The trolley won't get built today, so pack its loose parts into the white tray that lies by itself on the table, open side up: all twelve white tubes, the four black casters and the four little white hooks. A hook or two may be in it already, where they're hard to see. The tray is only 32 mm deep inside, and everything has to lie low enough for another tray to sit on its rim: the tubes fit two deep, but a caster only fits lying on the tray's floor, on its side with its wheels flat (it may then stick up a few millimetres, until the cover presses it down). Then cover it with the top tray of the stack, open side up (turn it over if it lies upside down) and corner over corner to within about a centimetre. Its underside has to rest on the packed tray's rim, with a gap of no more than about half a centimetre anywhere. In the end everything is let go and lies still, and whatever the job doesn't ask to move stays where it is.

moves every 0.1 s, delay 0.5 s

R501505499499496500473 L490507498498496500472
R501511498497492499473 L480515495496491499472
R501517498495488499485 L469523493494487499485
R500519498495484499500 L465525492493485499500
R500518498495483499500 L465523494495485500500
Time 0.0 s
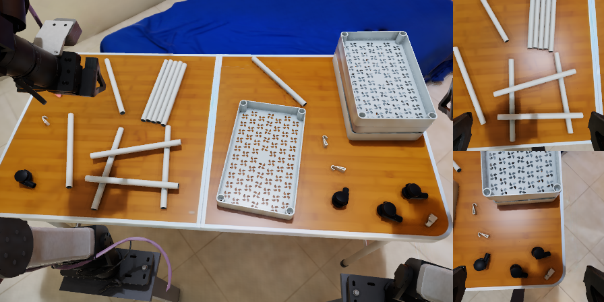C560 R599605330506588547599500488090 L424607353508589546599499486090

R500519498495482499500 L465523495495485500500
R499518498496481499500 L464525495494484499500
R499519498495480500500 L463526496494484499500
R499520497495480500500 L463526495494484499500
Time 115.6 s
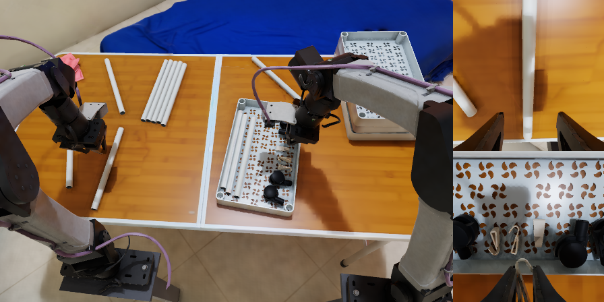C560 R532661351477597504522502598012 L410659347501600499599499489040

R500498501
R500498501
R500498501
R500498501
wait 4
R500499500501500504490 L500513500
R499498500502500508490 L500525500500501500500
R498497499503500514490 L500539498
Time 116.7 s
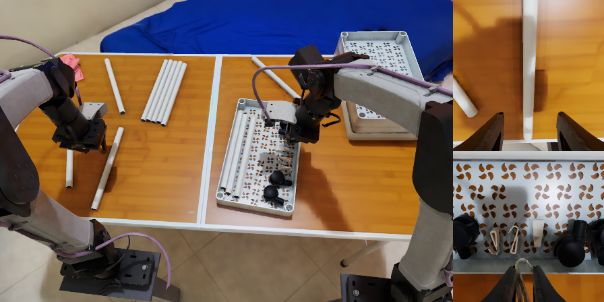C560 R532660351477597504522501598012 L410659347501600499599499489040

R498499497503500518490 L499547498498502500500
R499502499502500517490 L499540501
R497517501502500517490 L499533504
R494531502503499518490 L499528505503501501500
R495543500502499514490 L499527504
R496546503502499510490 L500527501
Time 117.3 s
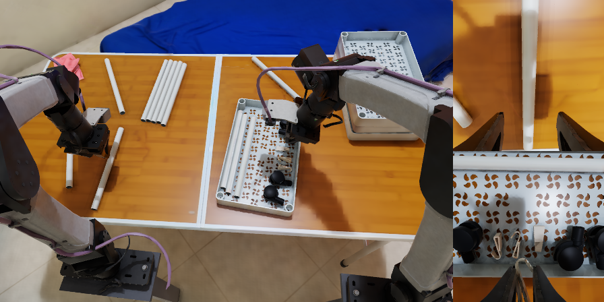C560 R531658350467594507521500598012 L410668345501600497599499489040

R495541507502499506490 L500520501
R497540504500499503490 L500514500
R500530501 L500509500
R501521499 L501509499
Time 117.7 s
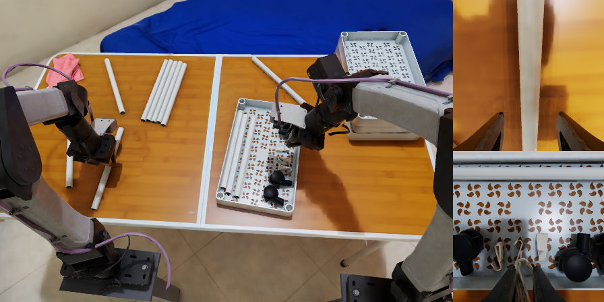C560 R531664349454588509522502597012 L410677346501600498599499488040

R502517497498500501514 L501509499499500500460
R503517495497500501510 L501509499499500500460
R503517493496500500508 L502510497499500499482
R504517492495500500500 L502509496498500499486
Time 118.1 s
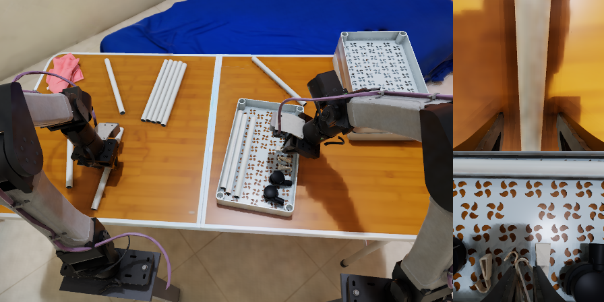C560 R529672351450586512521499598012 L410681346501600499599499488040

R504516493495500500500 L502509496498500499486
R503511495497500500500 L502509496498500499486
R501505498 L502509496
L502509496
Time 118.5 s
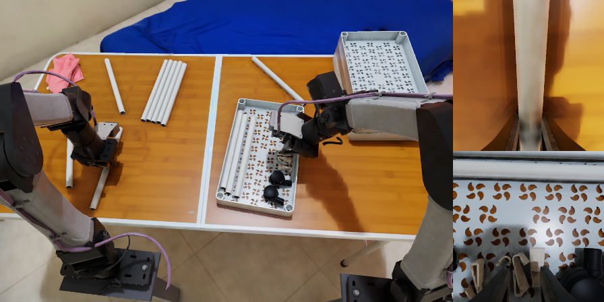C560 R529673352449585513521497598022 L410681347500600500599500487015

R500487499 L502496496
R500473499 L502482496
R504458511499506499500 L506460497
R507444527501511499500 L509439499
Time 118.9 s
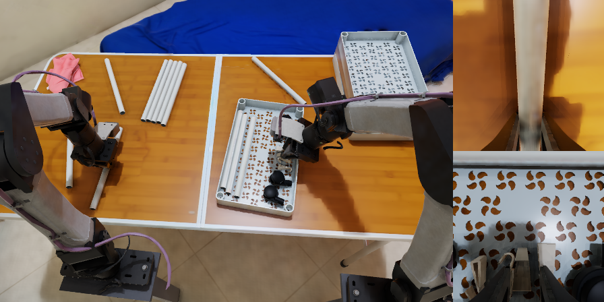C560 R530676351449585510521501598022 L410681347500600500599500487015

R510449540503516499500 L523446501501501500490
R515464541502519498500 L538465496
R517481536499521497500 L549486489494501498490
R514491525498516496500 L535495488493498498490
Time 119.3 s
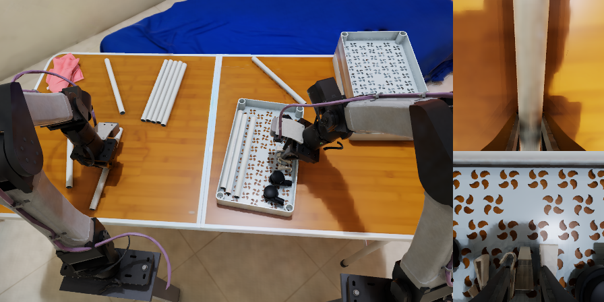C560 R530675349450586507521504598022 L410678346500600498599500487015

R513496528498517496519 L532495494496496499490
R514497531498518496519 L535495499499496499490
R516495539499520496511 L544495502
R514493533500517497500 L536496501
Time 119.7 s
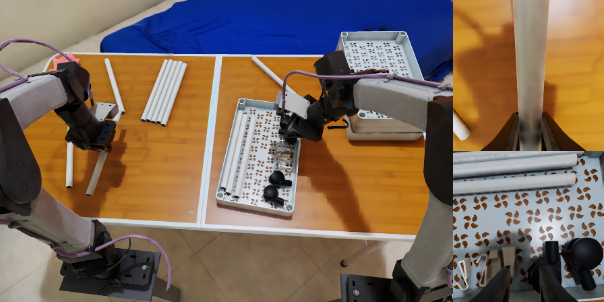C560 R533663362450585518535501594022 L419664349499600502598501483015

R514493533500517497500 L535497502499496499490
R515494534499518497500 L537498502498496500490
R516493540499520496500 L544499502498497500490
R515494532500517496500 L536499501498497500490
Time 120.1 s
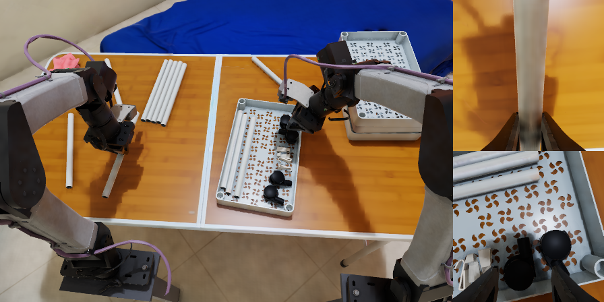C560 R536663370454586522547503588040 L430663348499600499598500481015

R515494530499517496500 L534500500498496500490
R515494531499518497500 L535500500498496500490
R516493538499520497500 L543500501498497500490
R515494530500517497500 L535500499498497500490
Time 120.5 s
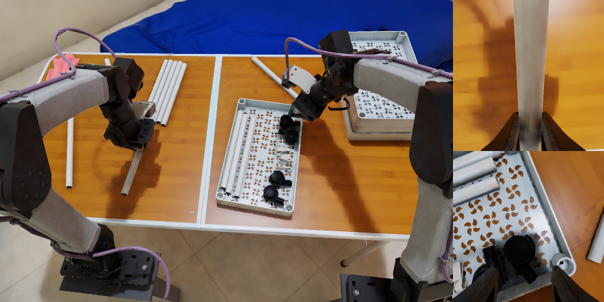C560 R539662380459587528559503580040 L442662349500600500598500480015

R515495523499515497500 L534499500498496500490
R513495519499513497500 L536500499498496500490
R512494521500513497500 L543500500498497500490
R510494518500511497500 L536501498
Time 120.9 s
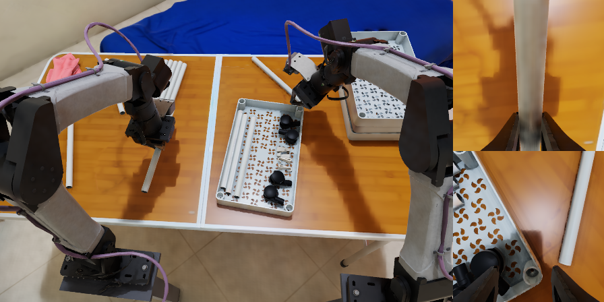C560 R541662388463588531569503573040 L452662350500600500598500480015

R509495511500508497500 L534501498498497501490
R507495508501506497500 L535500498497497501490
R507495506501505497500 L541500499497498501490
R506494506502504498500 L534501497498499501490
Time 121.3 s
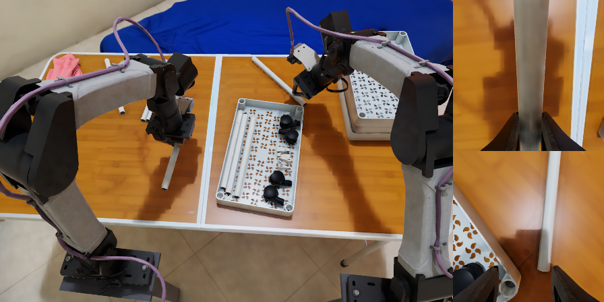C560 R544662395468588534577503564040 L466662351500600501598500479015

R506494506502504498500 L533502495497498502490
R505494507502504498500 L534502496497498502490
R505494506502504498500 L541502498497498502490
R503495505502502499500 L533502496497498502490
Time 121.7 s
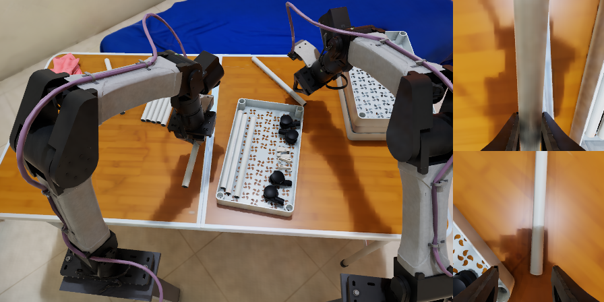C560 R545662396470589534579503561040 L478661352501600501598499479015

R502498503 L531502494497498502490
R501498502 L527503494496498502490
R500498501 L528503496497498502490
L525504495497499502490
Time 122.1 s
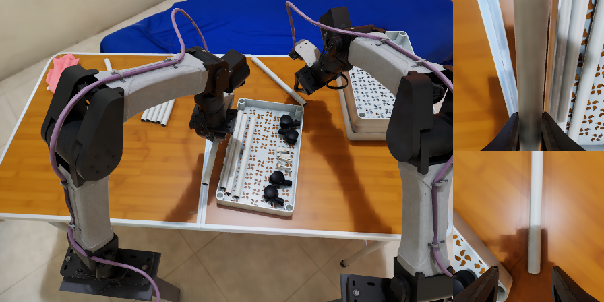C560 R546661397472589536581502559040 L491661353501600501598499478015

L520504492497499503490
L515504492496499503490
L512504493496499503490
L509505494497499503490
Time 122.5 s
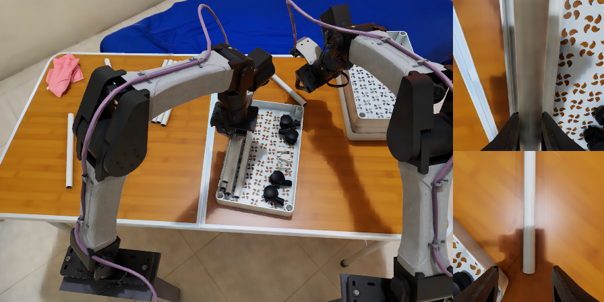C560 R547661398473589537582501558040 L501661354502600502598499478015

L508505493497499503490
L508505492497499503490
L509505493497499502490
L509505493497499502490
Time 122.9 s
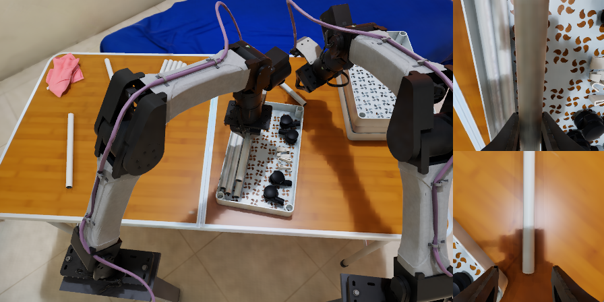C560 R547661398473589537582501558040 L507661354502600502597499477015

L506505493497499502490
L504505493497499502490
L501506493497499503490
L501506493497499502490
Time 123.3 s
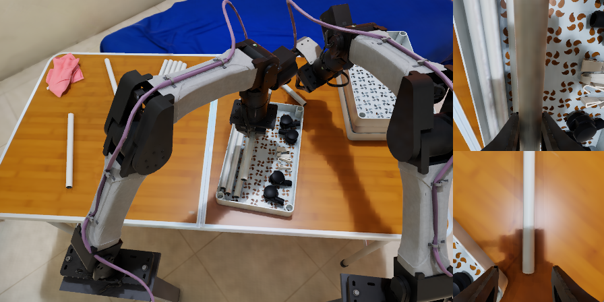C560 R547661398473589537582501558040 L510660354501600501597499478015

L502506493498500502490
L501506493498500502490
L501506494498500502490
L500504496
